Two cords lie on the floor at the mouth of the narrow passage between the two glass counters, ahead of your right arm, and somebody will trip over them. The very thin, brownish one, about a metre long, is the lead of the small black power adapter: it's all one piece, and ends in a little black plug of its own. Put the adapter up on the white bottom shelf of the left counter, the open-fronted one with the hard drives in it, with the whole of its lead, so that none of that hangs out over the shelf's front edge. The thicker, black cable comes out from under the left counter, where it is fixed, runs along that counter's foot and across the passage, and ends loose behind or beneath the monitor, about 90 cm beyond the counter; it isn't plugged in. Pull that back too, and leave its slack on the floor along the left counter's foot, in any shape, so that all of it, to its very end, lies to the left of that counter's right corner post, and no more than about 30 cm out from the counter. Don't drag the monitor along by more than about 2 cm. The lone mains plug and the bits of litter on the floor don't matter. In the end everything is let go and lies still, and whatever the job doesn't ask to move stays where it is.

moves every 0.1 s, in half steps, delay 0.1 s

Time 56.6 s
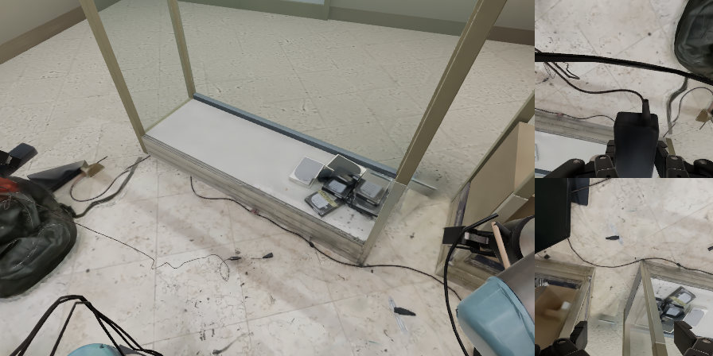C549 R588619316518587546405503532088 L345628378520588542406506533042

L492488484
L496494493
L497496499
hold
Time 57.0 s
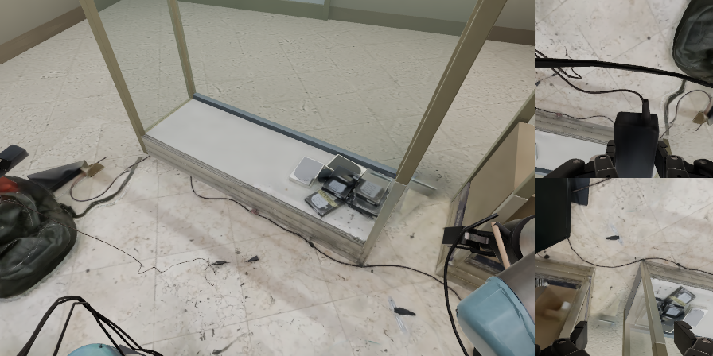C549 R588619316518587546405503532088 L344626374520588543405506532042

hold
hold
L499500509
L496502531
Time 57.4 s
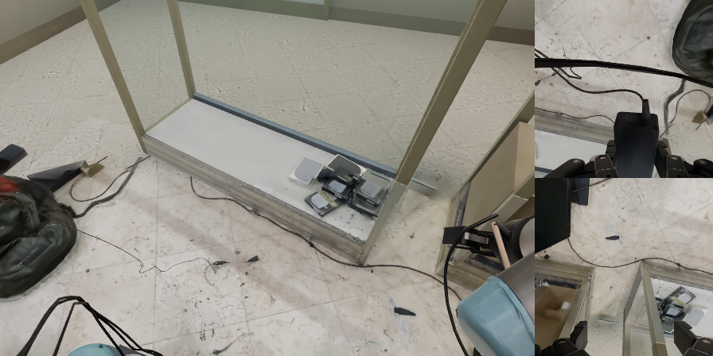C549 R588619316518587546405503532088 L344625374520588543405506532042

L491506566500502500490
L488512614
L488520663498504501490
L493532712
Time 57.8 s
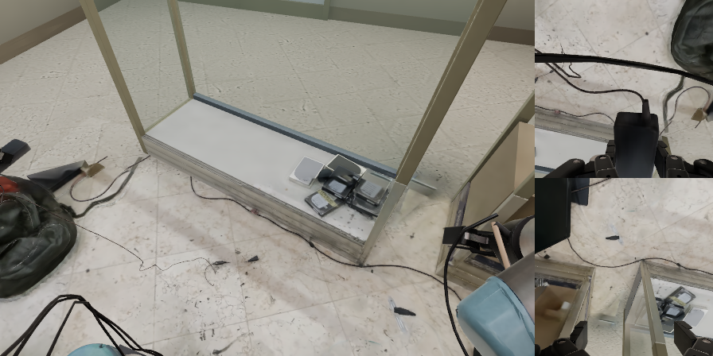C549 R588619316518587546405503532088 L343626381520588543405506532042

L504548759496504501490
L509544711
L526562741496504501490
L549584771
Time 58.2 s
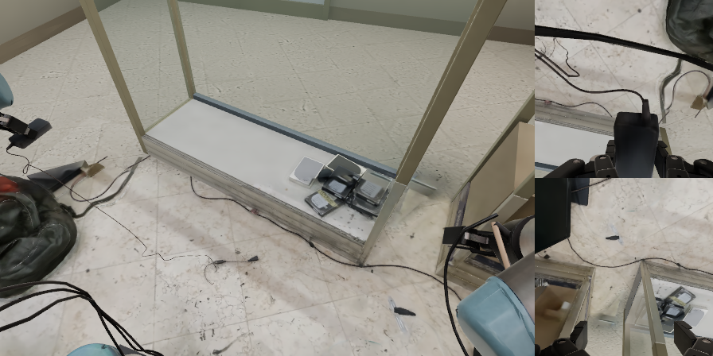C549 R588619316518587546405503532088 L342630408520589541406506534042

L545572722
L570600759499504503490
L558580692
L588610732
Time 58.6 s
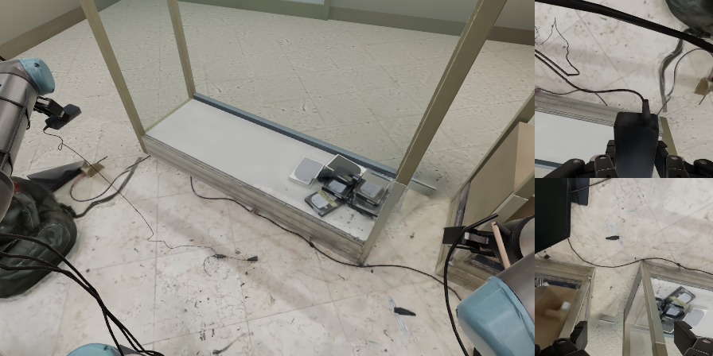C549 R588619316518587546405503532088 L347639437520589540406506535042

L573588676
L610624720498504501490
L590600668
L631640709
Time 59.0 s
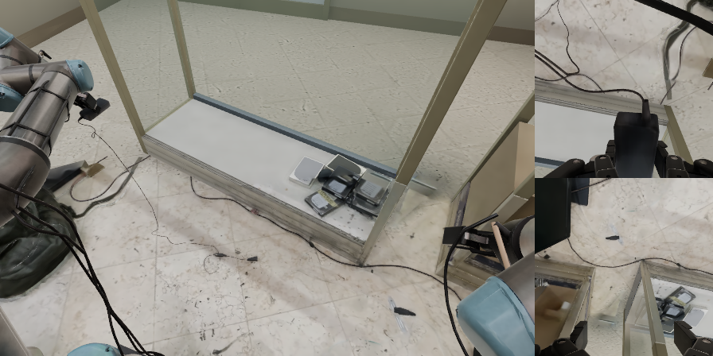C549 R588619316518587546405503532088 L357650461520589540407505536042

L607612658
L651654691500502500490
L620622645
L665664672
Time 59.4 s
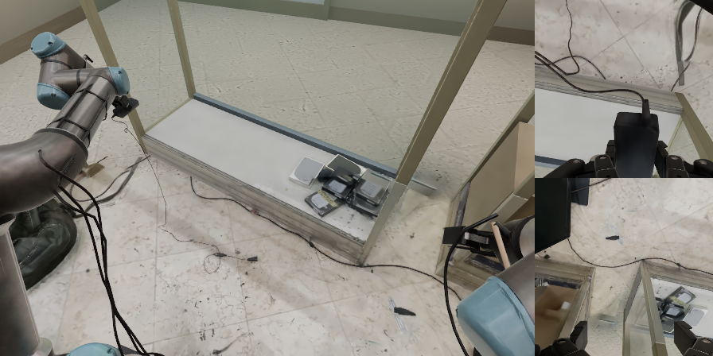C549 R588619316518587546405503532088 L371665483521590539407505537042

L631630628
L675670647502502499490
L636634607
L677670621
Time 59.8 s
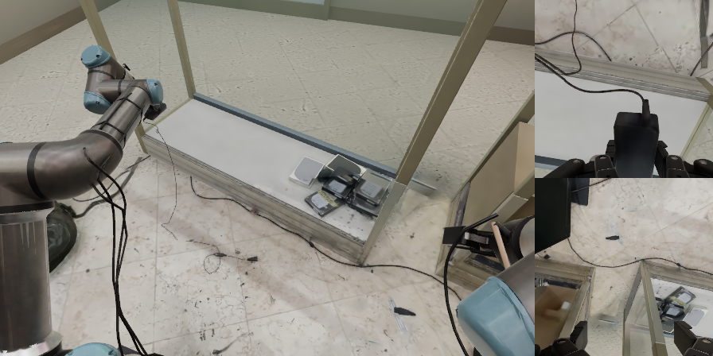C549 R588619316518587546405503532088 L388682501521589540407505538042

L638632588
L674666594502502499490
L699690592
L664658570
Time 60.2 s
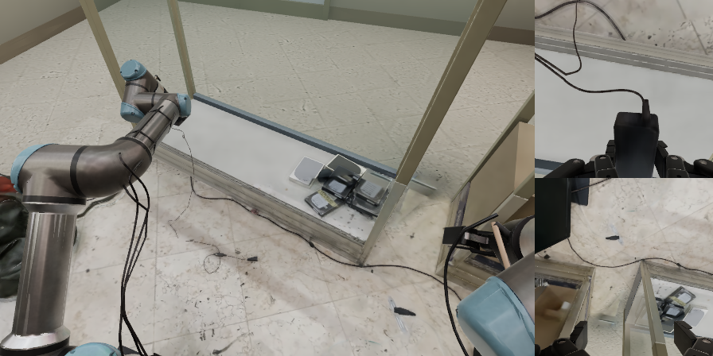C549 R588619316518587546405503532088 L407700514522589540408505538042

L678672563502504499490
L676670549
L672668540
L656652529
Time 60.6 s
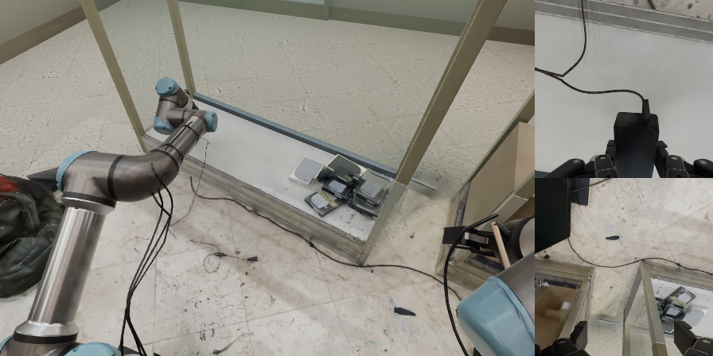C549 R588619316518587546405503532088 L429720523522589540408505539042

L620618518502502499490
L579580509
L546548503
L523528500
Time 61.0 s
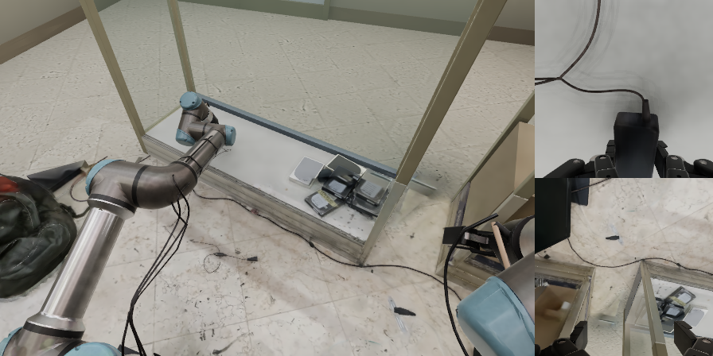C549 R588619316518587546405503532088 L444735525523588541409505540042

L513516500
L506510500
L504506499
hold
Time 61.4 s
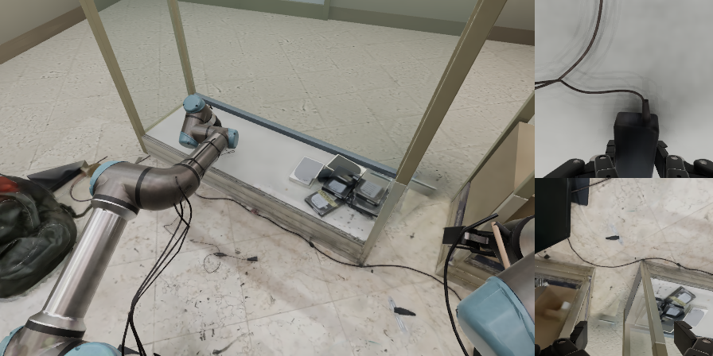C549 R588619316518587546405503532088 L446737525523588541409505541042

hold
hold
L497504499
L498508501
L498512501
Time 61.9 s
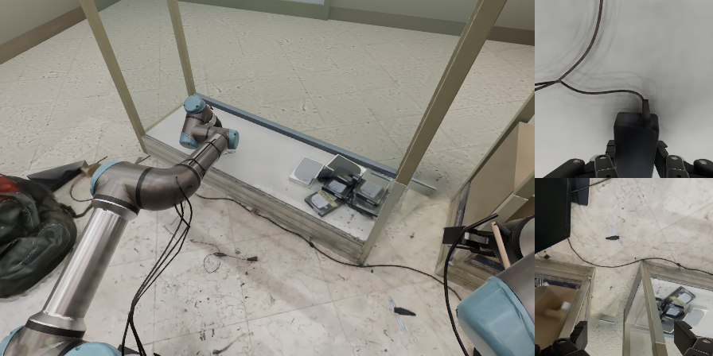C549 R588619316518587546405503532088 L446738525523588541409505541042

L498516501
L499510503500500500524
L499506503500500500524
L499502503500500500524
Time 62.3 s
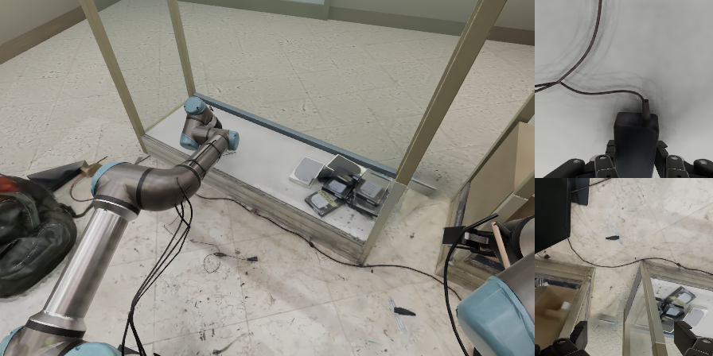C549 R588619316518587546405503532088 L446740525523588541409505541042

L498500501500500500524
L497488499500500500522
L496478495
L496468493
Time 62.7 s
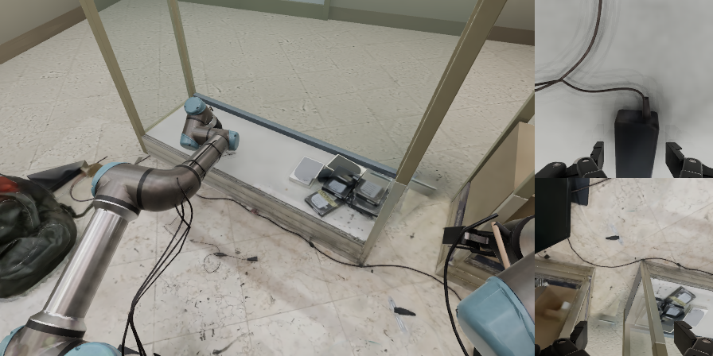C549 R588619316518587546405503532088 L446740525523588541409505541065

L493454492
L493448492
L493448492
L494458494
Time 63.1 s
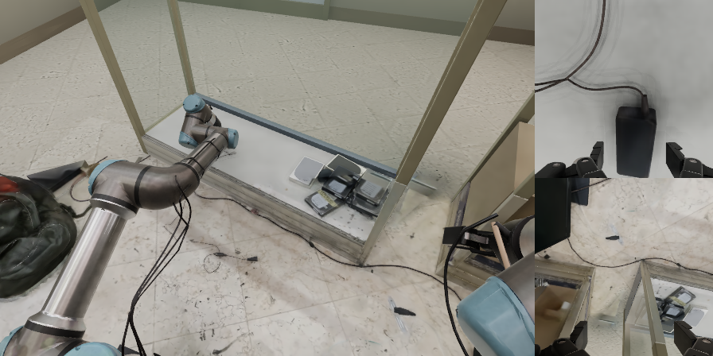C549 R588619316518587546405503532088 L446736524523588541409505540066

L496468495
L497478499
L497484499
L498488501
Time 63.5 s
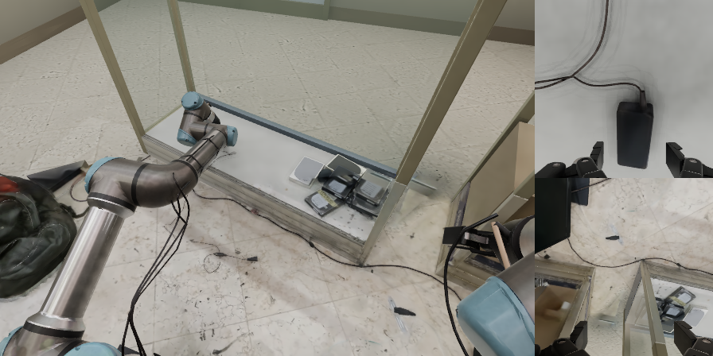C549 R588619316518587546405503532088 L445733524523588541409505540066

L498490501
L500492500
L500494500
hold
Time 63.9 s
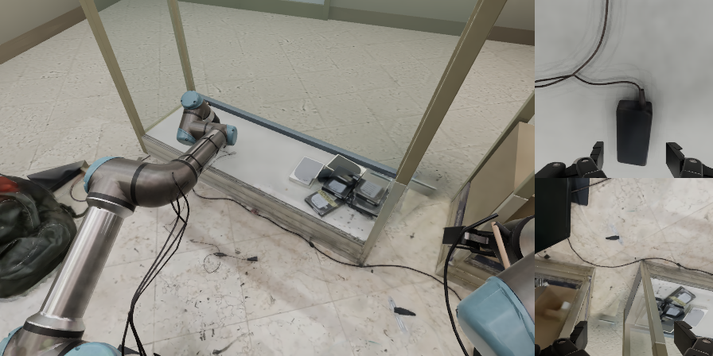C549 R588619316518587546405503532088 L445732524523588541409505541066

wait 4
L502502499
L507502496497496499500
L516502490495492498500
L528502482492488496500
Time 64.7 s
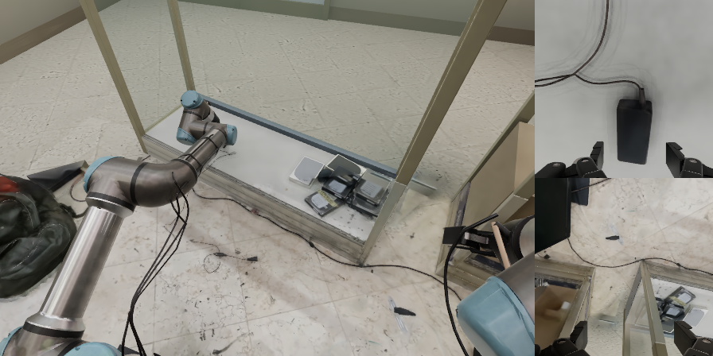C549 R588619316518587546405503532088 L445732524523588541409505540066

L539500472489484493500
L550500462485480493500
L560500452482474491500
L571500442480470492500
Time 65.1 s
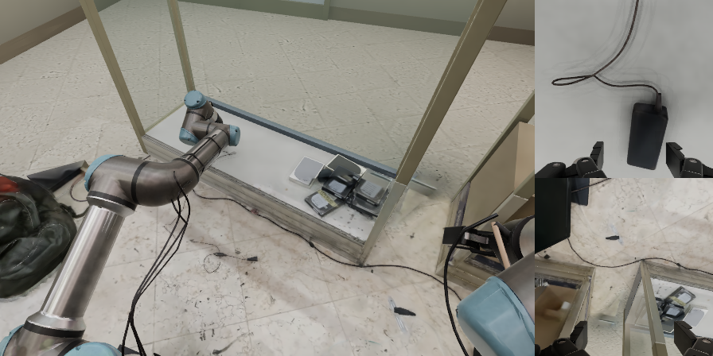C549 R588619316518587546405503532088 L449732521523589538406509534066

L578500433478466491500
L585500422476460491500
L590500412474456492500
L593500402472452493500
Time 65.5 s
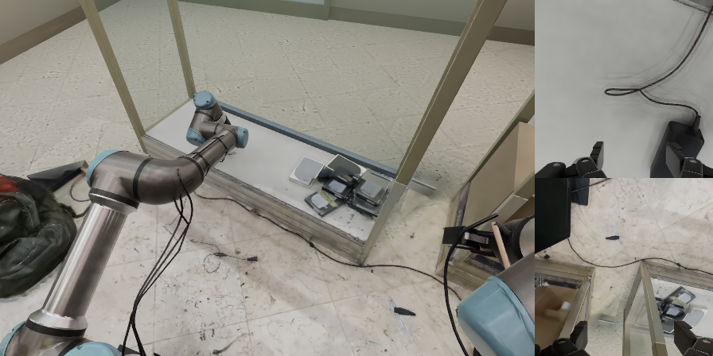C549 R588619316518587546405503532088 L458732513521592533403515520066

L596500393470448493500
L597500382469446496500
L595500372470442498500
L595500364470440500500
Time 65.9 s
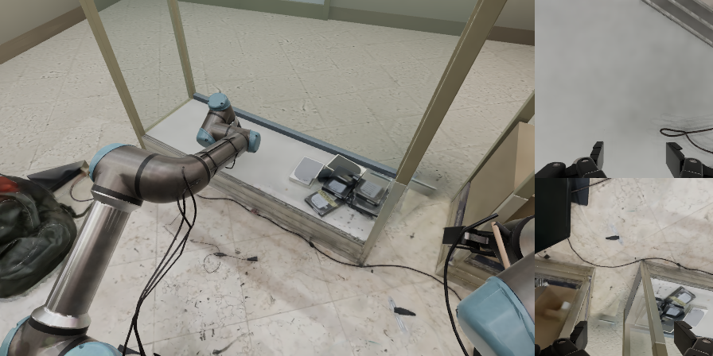C549 R588619316518587546405503532088 L470732500518595526402519497066

L590498355471438502500
L585498348472436503500
L580496339472434505500
L574496333474432509500
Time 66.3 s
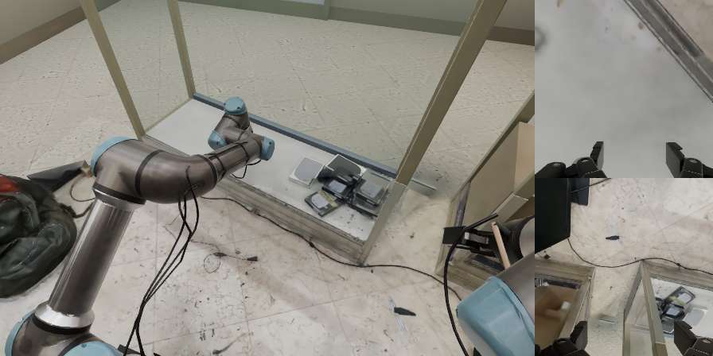C549 R588619316518587546405503532088 L481732484512598518406517469066

L565496327476430510500
L556496324479430513500
L547494323482430515500
L538494322484430516500
